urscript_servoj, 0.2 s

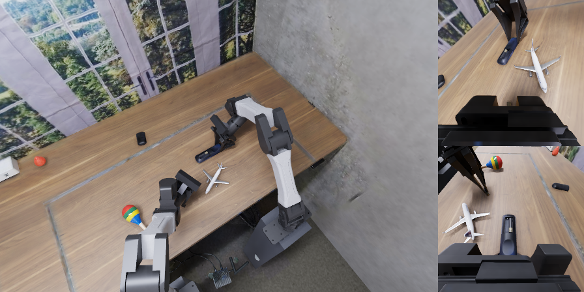R joints -10 134 101 -67 -49 -102, 422 -222 17, 2 76 -65, 100 -4 -2, 38. L joints -32 100 41 18 17 34, 333 17 15, 47 -62 -63, -88 -40 -26, 8. Camera -48 97 991, 42 -28 -86, -56 -83 0
servoj([-0.1728, 2.3306, 1.7543, -1.1714, -0.8559, -1.7781]) # right
rq_move(126) # right
servoj([-0.5515, 1.7534, 0.7237, 0.3183, 0.2904, 0.5850]) # left
rq_move(229) # left

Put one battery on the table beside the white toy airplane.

rq_move(163) # right
servoj([-0.5401, 1.7530, 0.7212, 0.3056, 0.3154, 0.6115]) # left
rq_move(255) # left
